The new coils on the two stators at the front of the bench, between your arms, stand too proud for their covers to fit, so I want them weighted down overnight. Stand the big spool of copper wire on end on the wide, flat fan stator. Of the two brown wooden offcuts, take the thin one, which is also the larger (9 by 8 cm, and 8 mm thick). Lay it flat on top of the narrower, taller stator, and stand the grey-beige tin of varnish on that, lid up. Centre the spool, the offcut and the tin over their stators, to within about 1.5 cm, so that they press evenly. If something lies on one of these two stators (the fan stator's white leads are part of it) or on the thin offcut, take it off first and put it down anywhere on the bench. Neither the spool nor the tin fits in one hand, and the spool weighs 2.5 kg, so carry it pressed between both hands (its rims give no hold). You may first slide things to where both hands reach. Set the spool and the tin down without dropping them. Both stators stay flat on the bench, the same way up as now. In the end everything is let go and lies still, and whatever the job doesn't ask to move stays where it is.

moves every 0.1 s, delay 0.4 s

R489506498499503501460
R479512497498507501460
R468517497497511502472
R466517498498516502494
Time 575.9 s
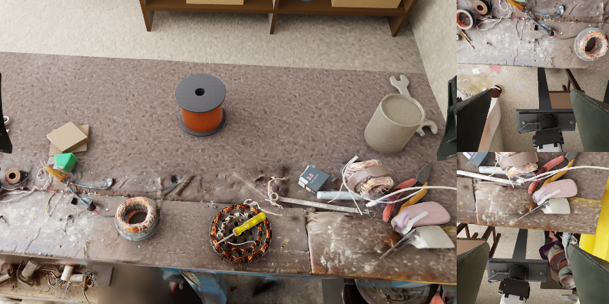C557 R585603319499590544600501501087 L408601320500589546600502498087

R468516499498518503500
R469518500497519502500
R470520502496520502500
R469523504496520502500
R479518505497516501500
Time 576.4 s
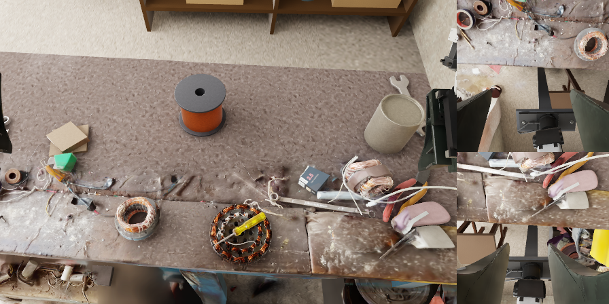C557 R575611318499593537600503496043 L408601320500589546600502498087

R477520505496516501500
R473521505496516501500
R467526504495517501500
R477519504497514501500
R476518504497516501500
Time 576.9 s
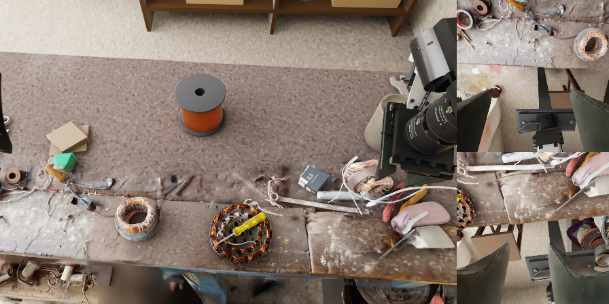C557 R563619317503595531598504480043 L408601320500589546600502498087

R472518504498516501500
R467522503497517501500
R465524502496518502500
R464524502496519502500
R463524502496518503500
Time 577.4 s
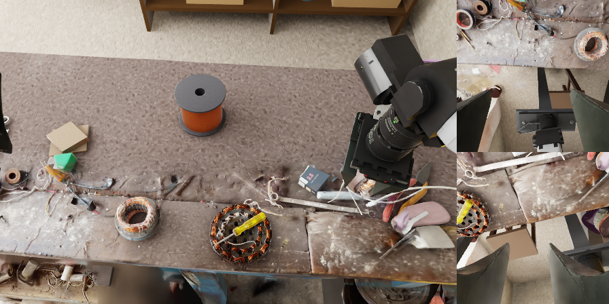C557 R553627317506597523594503466043 L408601320500589546600502498087

R461523503496519503500
R459521504497519504500
R461517505498518505500
R459515506498518506500
R458515507498519506500
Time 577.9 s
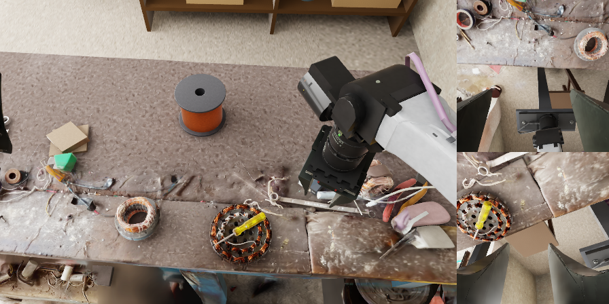C557 R539636317507599515587501450043 L408601320500589546600502498087

R457514508499518506500
R460516508499517506500
R465515508499516506500
R469515507499514505500
R473512506499512505500
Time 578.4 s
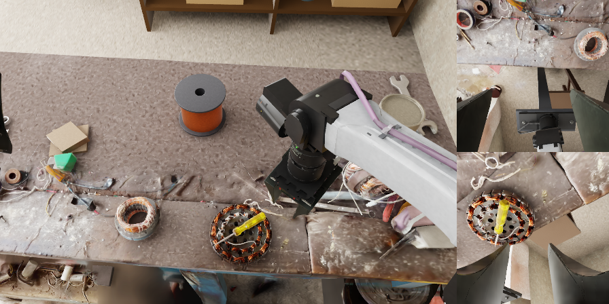C557 R525647317508599506574498433043 L408601320500589546600502498087

R477507505499510505500
R483507505500508504500
R486507505500507504500
R489508503500505503500
R492510500498504502500
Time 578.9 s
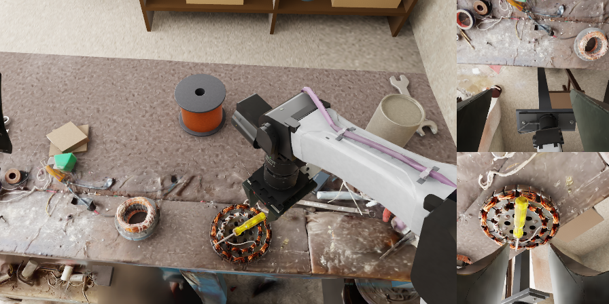C557 R515656317506600501563497422043 L408601320500589546600502498087

R494512499498504501500
R494513498498504501500
R495513498498504501500
R496509498498503501500
R496507498498502500500
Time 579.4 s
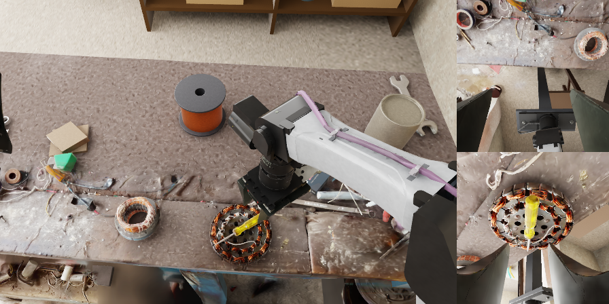C557 R512657319502600501557500418043 L408601320500589546600502498087

R496505499
R496504500
R496503500
R496502500
R496501500
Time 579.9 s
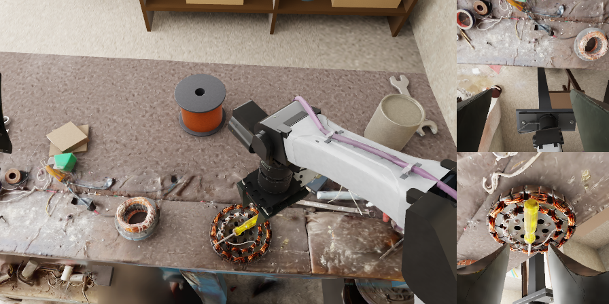C557 R512660319502600500555499416043 L408601320500589546600502498087

R496500500
R497499501
R498499501
R498499502
R498498502
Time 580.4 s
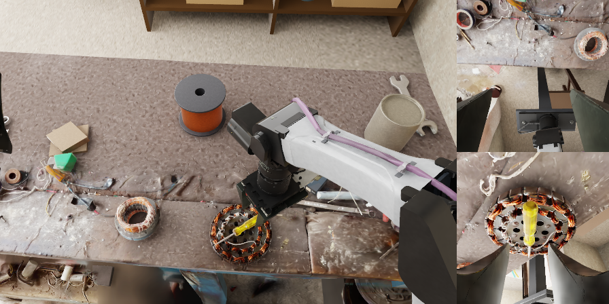C557 R511662318502600499554498416043 L408601320500589546600502498087

R499498502
R499498502
R499498502
R499498502
R499498502
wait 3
R500507499500501500492
R500514498500502500492
R502519495499502499495
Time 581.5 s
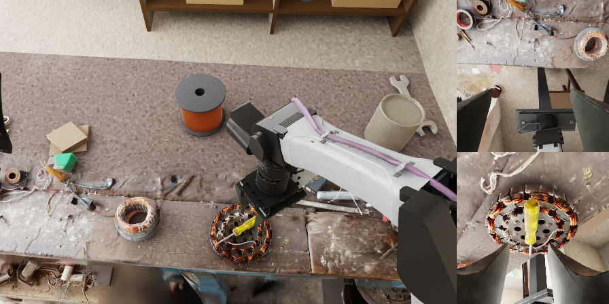C557 R511662318502600499554498416043 L408601320500589546600502498087

R506525489496503498500
R508526488496502497500
R508524488496502497500
R508518488496501497473
R507514489496501497473
R507511490496500497486
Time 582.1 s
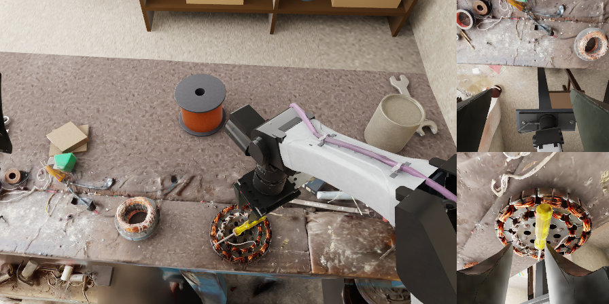C557 R509664321499600503553503415035 L408601320500589546600502498087

R507511490496500497500
R507510490496500497500
R507510490496500497500
R507500490496500497500
R507490491497500497500
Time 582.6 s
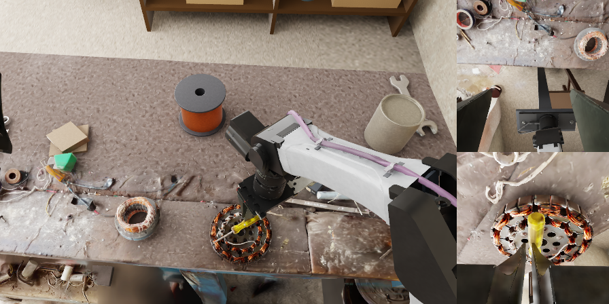C557 R509667320499600502552502414006 L408601320500589546600502498087

R506480494498500497500
R502470499
R497471507504500501500
R494476511506500503500
R496481510506500503500
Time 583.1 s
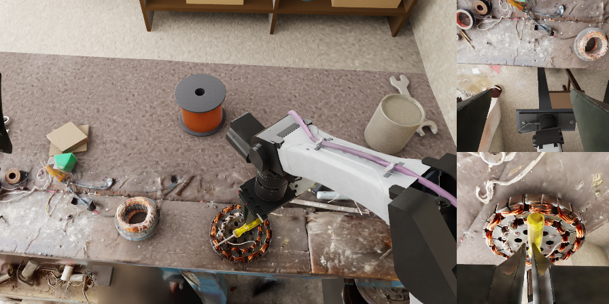C557 R511667317501600498552497414006 L408601320500589546600502498087

R497482509505500503500
R496482509505500503500
R496482509505500502500
R497483508505500502500
R499487505504500502500
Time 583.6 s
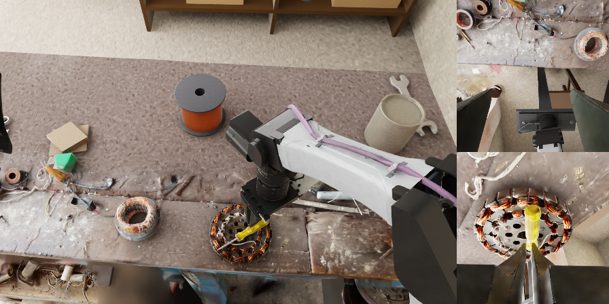C557 R511665316503600495552494415006 L408601320500589546600502498087

R500492503
R501497502
hold
hold
hold
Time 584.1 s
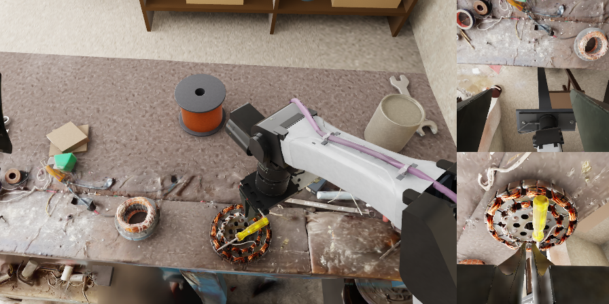C557 R510661317501600498552498414006 L408601320500589546600502498087

hold
R505506494500500500534
R508511488500500500534
R509512486499500499520
R507516489
R504519493
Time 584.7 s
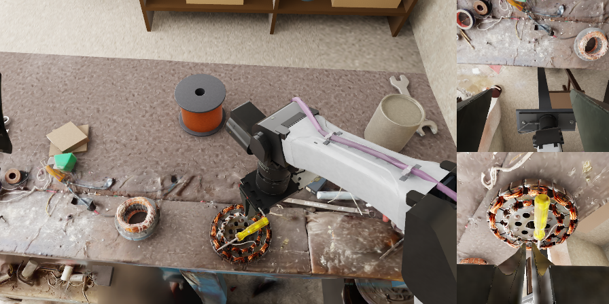C557 R510660318501600499552499414006 L408601320500589546600502498087

R504519493
R504519493
R504519493
R504520493498501498500
R505520492497501498500
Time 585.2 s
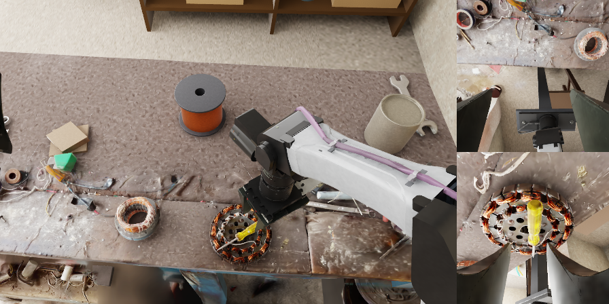C557 R512662316500600501552500414040 L408601320500589546600502498087

R504520492497501498500
R504521492497500498500
R504519492496500498500
R505518491496501497500
R504517492496501497500
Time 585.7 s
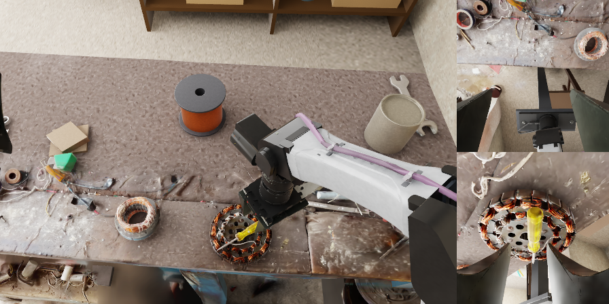C557 R512665316500600502552502414040 L408601320500589546600502498087

R504517492496500497500
R504517492496500497500
R504517492496500497500
R504515492496500498500
R502510495
R500504497
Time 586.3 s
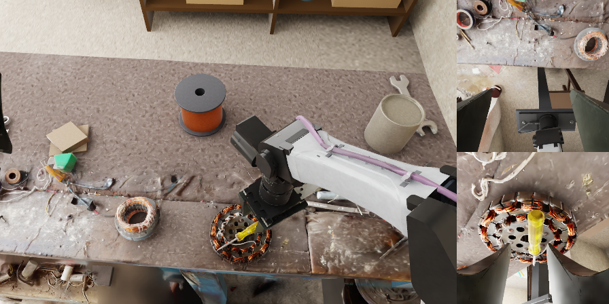C557 R512666316499600502552502414040 L408601320500589546600502498087

hold
hold
hold
R499502500500500500494
R498504500500500500494
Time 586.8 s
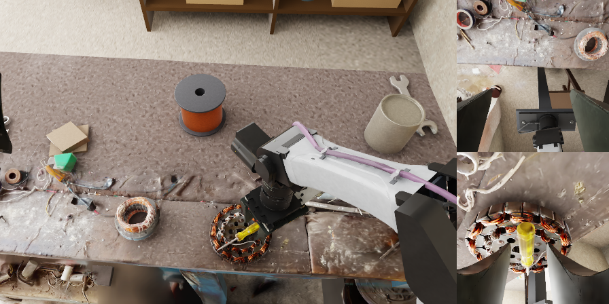C557 R513670315502600499552498414040 L408601320500589546600502498087

R499504500500500500471
R500502500500500500474
R500500500500500500486
R501500500500500500494
R500500500500500500494
R500500500500500500494
R501494500
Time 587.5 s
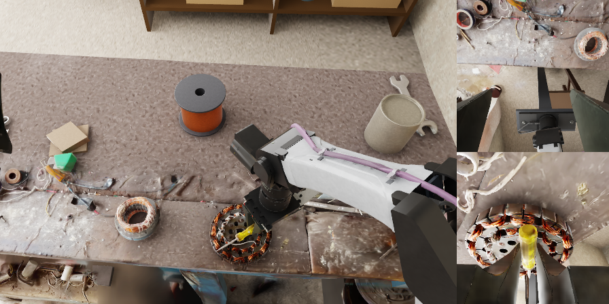C557 R512671315501600499552499414016 L408601320500589546600502498087

R501488500
R500474501
R499461502
R494462509504500503490
R491469512506500505490
R493477509505500504490
R495480507504500503490
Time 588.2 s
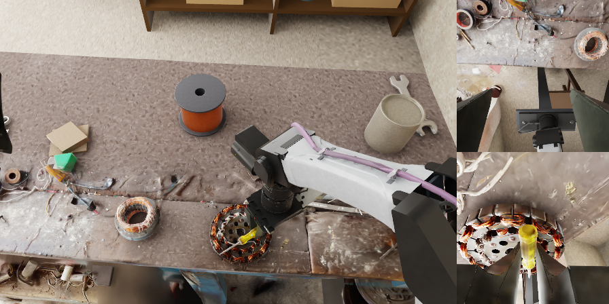C557 R514670312505600495551493415016 L408601320500589546600502498087

R494480508505500504490
R494480508505500504490
R495483506504500503490
R497489504503500502490
R499496502
